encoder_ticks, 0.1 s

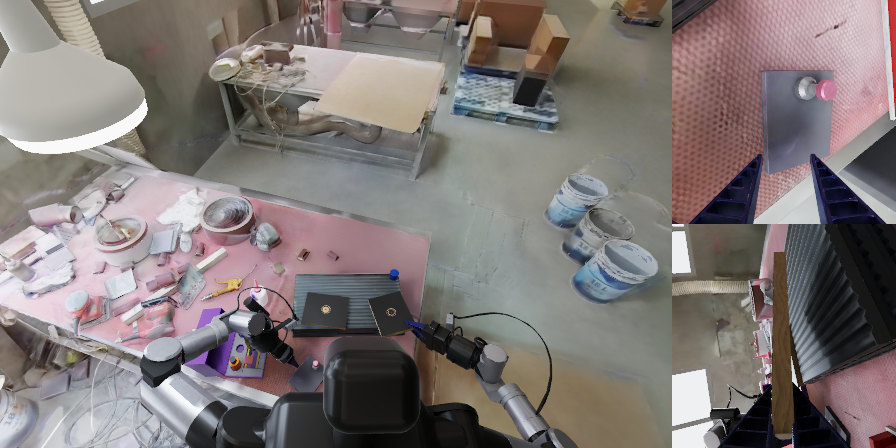R joints 5 -62 10 -96 -150 40 -102, 390 -242 174, 67 70 -26, -21 -16 -97, 13. L joints -59 72 -77 -99 113 52 101, 291 166 72, -14 -51 -85, -54 -68 50, 41. Camera -73 43 1234, 66 -3 -75, -2 -100 2
2101,1346,2166,952,342,2503,890,13,1371,2869,1176,924,3334,2637,3195,41

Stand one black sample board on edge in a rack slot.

2018,1209,2223,931,361,2500,1024,0,1371,2869,1176,924,3334,2637,3195,42
